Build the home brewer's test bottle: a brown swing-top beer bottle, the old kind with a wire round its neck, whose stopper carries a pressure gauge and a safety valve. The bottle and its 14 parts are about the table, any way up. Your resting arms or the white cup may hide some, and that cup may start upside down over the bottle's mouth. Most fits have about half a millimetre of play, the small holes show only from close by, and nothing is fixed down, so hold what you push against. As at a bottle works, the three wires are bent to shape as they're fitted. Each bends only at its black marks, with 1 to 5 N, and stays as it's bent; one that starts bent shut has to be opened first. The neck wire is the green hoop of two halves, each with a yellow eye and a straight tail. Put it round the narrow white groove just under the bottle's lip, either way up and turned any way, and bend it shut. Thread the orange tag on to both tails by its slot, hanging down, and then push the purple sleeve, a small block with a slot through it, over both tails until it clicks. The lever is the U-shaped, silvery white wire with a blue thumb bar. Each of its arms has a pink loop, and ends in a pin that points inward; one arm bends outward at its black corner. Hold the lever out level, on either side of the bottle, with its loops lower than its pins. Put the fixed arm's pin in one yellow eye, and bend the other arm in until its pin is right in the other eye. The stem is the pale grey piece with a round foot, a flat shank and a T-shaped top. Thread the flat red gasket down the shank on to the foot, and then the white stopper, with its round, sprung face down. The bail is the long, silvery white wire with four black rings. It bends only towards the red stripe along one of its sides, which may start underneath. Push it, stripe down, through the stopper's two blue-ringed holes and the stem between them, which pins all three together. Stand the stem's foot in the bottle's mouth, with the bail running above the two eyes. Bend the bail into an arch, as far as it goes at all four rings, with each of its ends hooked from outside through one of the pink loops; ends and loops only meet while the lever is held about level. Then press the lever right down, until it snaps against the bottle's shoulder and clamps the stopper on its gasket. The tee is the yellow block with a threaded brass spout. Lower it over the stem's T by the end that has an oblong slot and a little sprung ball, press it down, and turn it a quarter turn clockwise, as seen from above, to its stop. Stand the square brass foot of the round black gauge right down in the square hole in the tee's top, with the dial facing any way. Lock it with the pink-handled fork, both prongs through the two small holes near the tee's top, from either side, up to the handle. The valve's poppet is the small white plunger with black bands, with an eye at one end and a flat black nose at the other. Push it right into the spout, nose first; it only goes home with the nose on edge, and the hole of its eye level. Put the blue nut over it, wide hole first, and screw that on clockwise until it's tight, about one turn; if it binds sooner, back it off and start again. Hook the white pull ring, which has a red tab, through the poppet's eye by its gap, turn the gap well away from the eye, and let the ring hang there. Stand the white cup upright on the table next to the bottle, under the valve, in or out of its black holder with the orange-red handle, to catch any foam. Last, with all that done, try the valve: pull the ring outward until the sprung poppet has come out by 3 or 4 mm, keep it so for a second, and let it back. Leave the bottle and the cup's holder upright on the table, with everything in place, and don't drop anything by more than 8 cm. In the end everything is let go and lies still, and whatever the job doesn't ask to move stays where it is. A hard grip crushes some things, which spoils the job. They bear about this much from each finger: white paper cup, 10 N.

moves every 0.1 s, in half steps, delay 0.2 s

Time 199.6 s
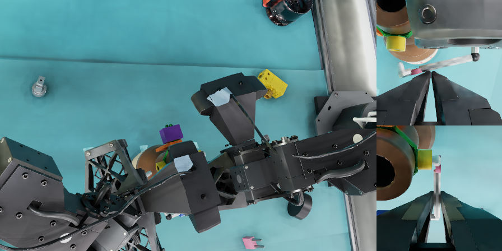C565 R566646267504600502593496536004 L544648263554581521537499407000

L501498506
L502496504
hold
hold
hold
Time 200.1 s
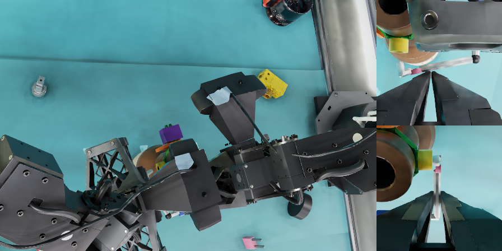C565 R566646268503600502593496536004 L545648264554581521537499407000

R500500500500500502497 L500498502500500502500
R500500498499502506497
L498498500500502504500
L498496498
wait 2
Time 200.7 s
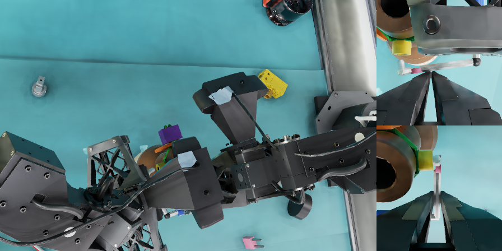C565 R566646268501600502594498535004 L545648264553582520536500407000

hold
hold
hold
hold
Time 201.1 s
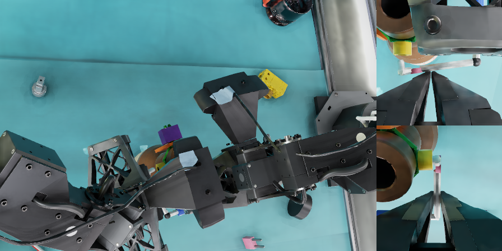C565 R566646268501600502594499535004 L545648264553582520536500407000

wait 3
L502498500
hold
L502498500
L504498500498500498500
L506498503
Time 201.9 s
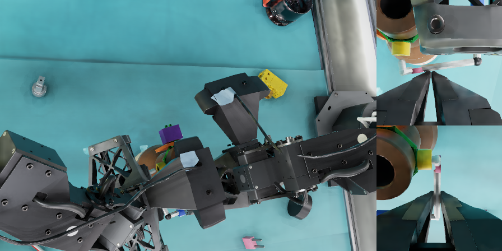C565 R566646267501600502594499535004 L545647264553582520536499407000

L506498503
L506498505
L506498505500500498500
L507498507
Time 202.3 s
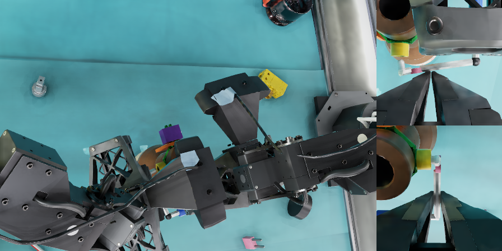C565 R566646267501600502594499535004 L545647264553582519536499407000

L507498507
L509498509
L509498507
L509500509
L509500509
L509502509
L511504509
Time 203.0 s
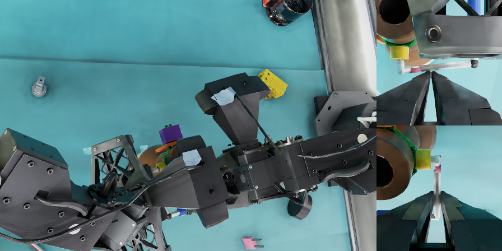C565 R566646267501600502594498535004 L546646264554582519536498407000

L509504507
L509504509
L509502509
L509502509
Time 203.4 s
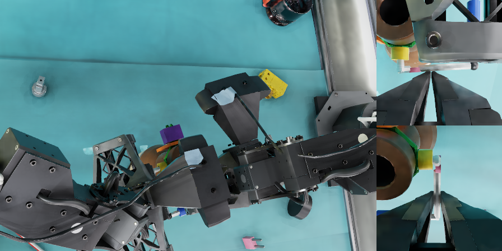C565 R566646267501600502594498535004 L546646264554582519536498407000

L507502509
L505502509
L507500509
L505502509
L505500509
L505500509
L505500509
L505502509
L503500508
L503500506
L503500508
L501500506
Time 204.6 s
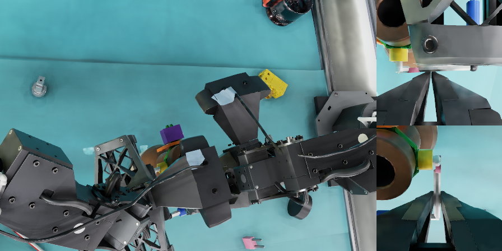C565 R566646267501600502594498535004 L547647264554582519536498407000

L501502506
L492500499
L481500494
L469492489
L462486484
L466486480
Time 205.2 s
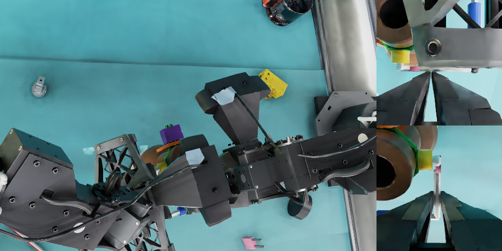C565 R566646267501600502594499535004 L547647264554582520536499407000

L459480473
L449472466498504504500
L457480467498504504500
L469494474498504504500
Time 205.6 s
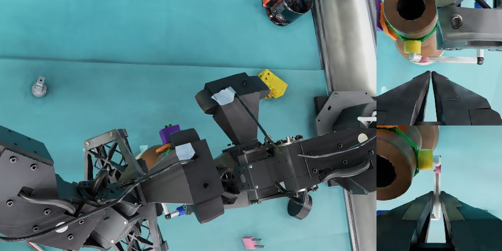C565 R566646267500600502594499535004 L543643265555581521538499407000

L478506480500504504500
L480508480500504504500
L480508480500504504500
L482506480
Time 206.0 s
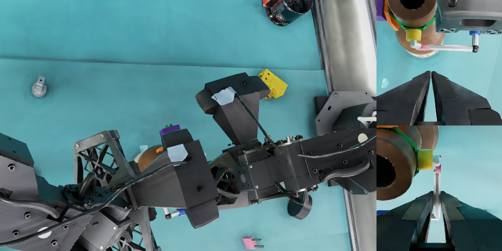C565 R566646267500600502594499535004 L541640264555581521538498407000

L486506482
L491504491
L496500498
hold
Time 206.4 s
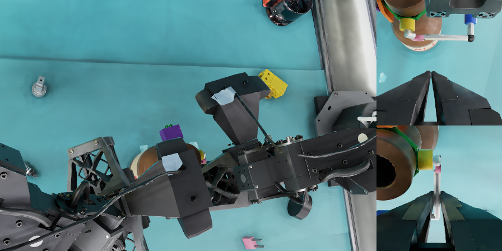C565 R566646267501600502594499535004 L539641261554582520536499407000

hold
hold
R498508504512498503508
R499514506525500507500
R497516508535500512500
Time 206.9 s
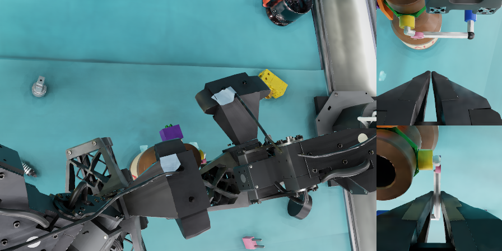C565 R566646268500600503594499535004 L538641261554582519536498407000

R499520508539498512500
R499518512539498512500
R498518514539498512500
R498516514539498512500
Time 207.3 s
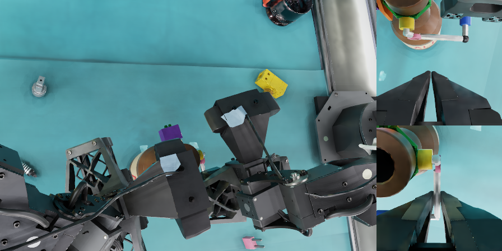C565 R565648268494597521594499534004 L538641261554582519536498407000

R498516516539498512500
R498516516541498512500
R498516518541498512500
R498514520541498512500
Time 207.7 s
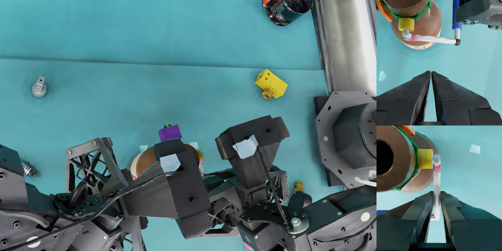C565 R564650270486590542594499534004 L538641261554582519536498407000

R498512520541498512500
R500508516529498507500
R501506510516498502500
R501504508508498499500
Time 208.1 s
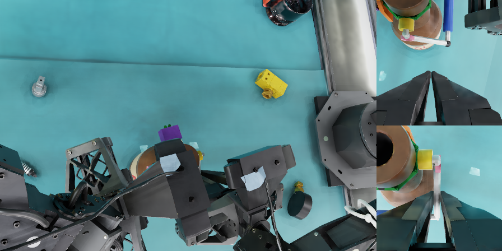C565 R564651272479577560594500534004 L538641261554582519536498407000

R501504506
R501504506
R503504506
R503504506
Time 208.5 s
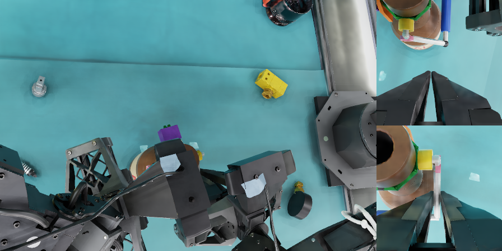C565 R563651273478575562594499534004 L538641261554582519536498407000

R502504502
hold
hold
hold
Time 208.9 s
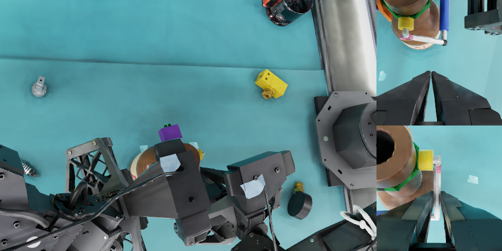C565 R564652273478574564594498535004 L538641261554582519536498407000

hold
R502500500498500500522
R500498500500500500522
R500498500500500500513
hold
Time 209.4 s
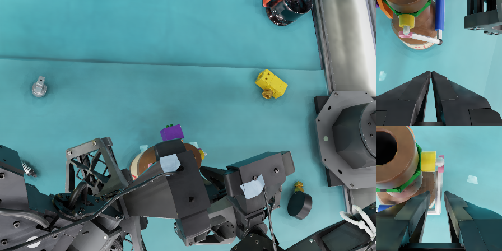C565 R564652273478574564594498535024 L538641261554582519536498407000

hold
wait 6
R503486488 L477524544496474504514
R506474479 L452548591493444509508
R507464469 L430562623493426511508
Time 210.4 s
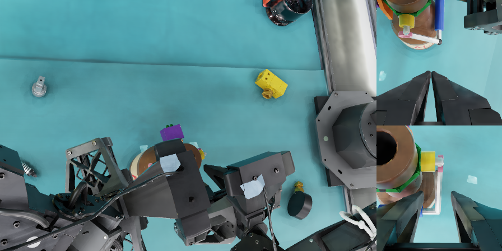C565 R564652273478574564594498534025 L538642262553582520538498407002

R508458465 L421564632495420512500
R505470474 L408560627497420508508
R502478486 L401558620499420508506
R498484496 L389552613503420506509
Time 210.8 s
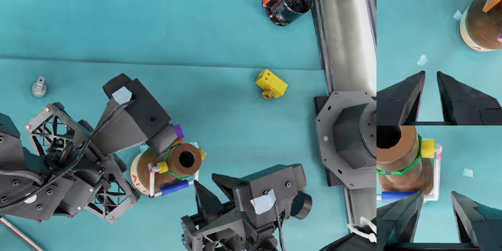C565 R566648269479573565594496534025 L526651280537586535574496433012

R498486498 L382550608506418505506
R496488498 L418532570506448505500
R496486498 L458516534503478506500
R498490498 L485506510502496504500
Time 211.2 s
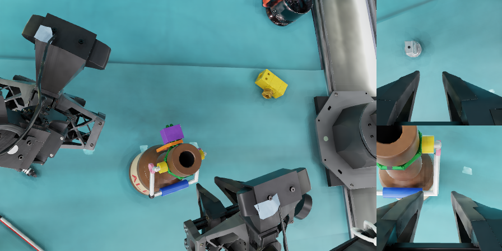C565 R566647268479573565594496534025 L509660299515587548597497476021

R498494500 L489506505
L492504503
L492506503
L494504503
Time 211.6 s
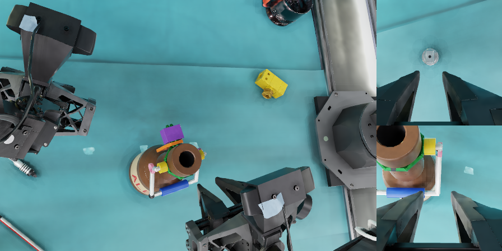C565 R566646268478574564594498535025 L507661301512586549598498481021

L496504504
L498502504
hold
hold
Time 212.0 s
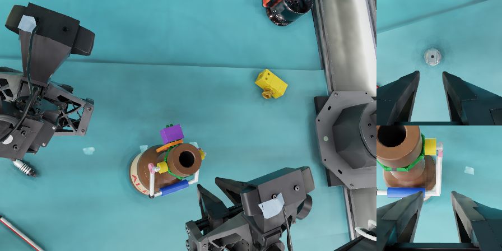C565 R566646268478574564594498535025 L506661301511586549598498481021

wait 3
L502504502
L502506504502502502500
L503508506
L505510507
L505518511
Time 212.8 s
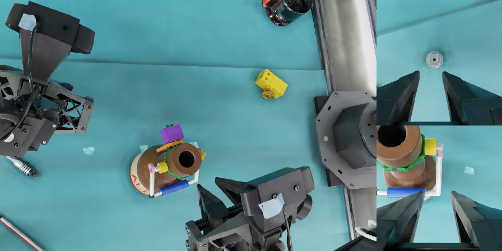C565 R566646268478574564594498535025 L506662302510586550598499481021

L507522513
L503518508
L501516506
L501516506
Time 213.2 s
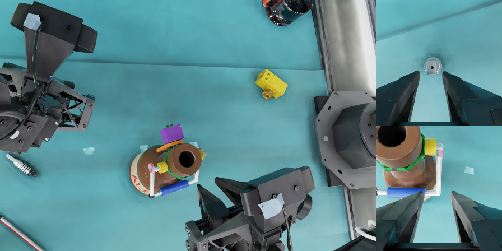C565 R566646268478574564594498535025 L507664304510586550598500480021

L501516508
L501512506
L501514506
L501516506
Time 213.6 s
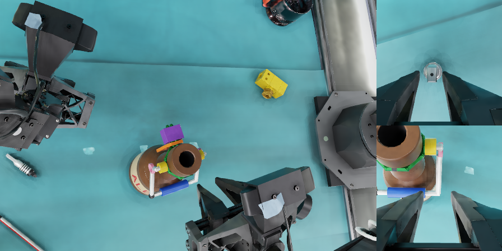C565 R566646268478574564594498535025 L507666305510586550598500480021

L501514506
L500508502
L500504500
hold
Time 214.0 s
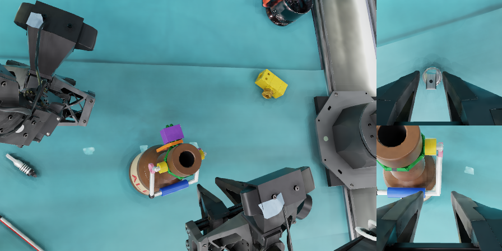C565 R566646268478574564594498535025 L507668306510586550598500480021

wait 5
L500502500500502500479
L500502500500502500479
L500500500500500500491
L498500500500500500492
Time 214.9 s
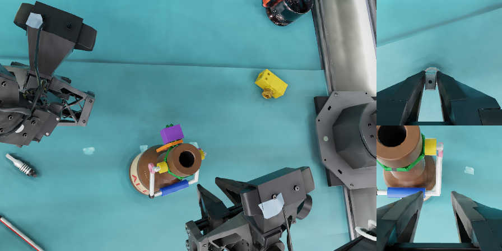C565 R566646268478574564594498535025 L507669306511586550598500480009

L498500500500500500492
L500500500500500500492
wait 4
L504480500
L508460503500498500492
L537450510502492498492
L567448517502486496492
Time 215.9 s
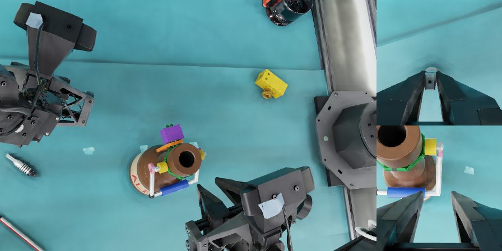C565 R566646268478574564594498535025 L507668306509586550598501480009

L561462517502488496492
L565476517502486498492
L576484520500484498492
L586486523500480498492
